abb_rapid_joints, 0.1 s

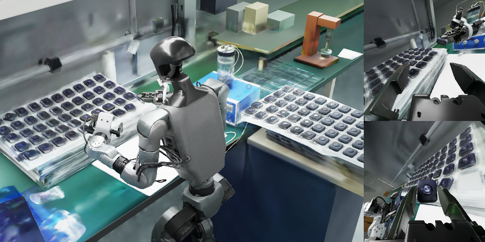R joints -22 -10 -18 -24 66 55 7, 328 -72 183, 78 62 -7, 39 -57 -72, 40. L joints -12 14 25 -21 -10 10 -71, 278 116 180, 60 -80 1, -77 -59 -25, 82. Camera -911 885 1084, 61 -58 -54, -69 -72 0
T_ROB_R: MoveAbsJ [-21.9,-10.3,-17.6,-24.2,65.9,55.5,6.6], vmax, fine, tool0;
T_ROB_R: g_MoveTo 40.0;
T_ROB_L: MoveAbsJ [-12.1,14.4,25.2,-21.2,-9.6,9.7,-71.2], vmax, fine, tool0;
T_ROB_L: g_MoveTo 81.8;

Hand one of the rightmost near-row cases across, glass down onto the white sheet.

T_ROB_R: MoveAbsJ [-17.5,-7.0,-15.8,-16.5,66.8,48.9,29.7], vmax, fine, tool0;
T_ROB_R: g_MoveTo 27.8;
T_ROB_L: MoveAbsJ [-17.2,8.9,19.7,-6.2,-11.5,-11.6,-79.4], vmax, fine, tool0;
